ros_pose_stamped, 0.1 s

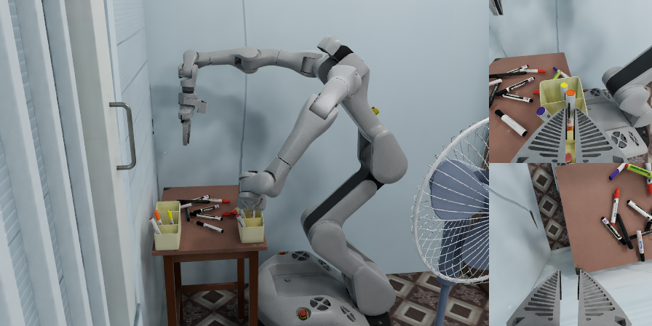R 619 -297 228, 8 4 -100, 21 98 6, 32. L 361 245 121, -14 -78 -61, -98 19 -2, 13. Camera 559 1782 870, -10 -93 -34, -99 11 0
right_pose: {position: {x: 0.6185, y: -0.2969, z: 0.2280}, orientation: {x: 0.106, y: 0.993, z: 0.025, w: 0.038}}
right_gripper: {position: 0.0319}
left_pose: {position: {x: 0.3608, y: 0.2449, z: 0.1213}, orientation: {x: 0.567, y: -0.694, z: 0.291, w: 0.336}}
left_gripper: {position: 0.0126}

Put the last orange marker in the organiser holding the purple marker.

right_pose: {position: {x: 0.6187, y: -0.2970, z: 0.2280}, orientation: {x: 0.107, y: 0.993, z: 0.026, w: 0.038}}
right_gripper: {position: 0.0318}
left_pose: {position: {x: 0.3598, y: 0.2440, z: 0.1177}, orientation: {x: 0.566, y: -0.692, z: 0.293, w: 0.338}}
left_gripper: {position: 0.0325}
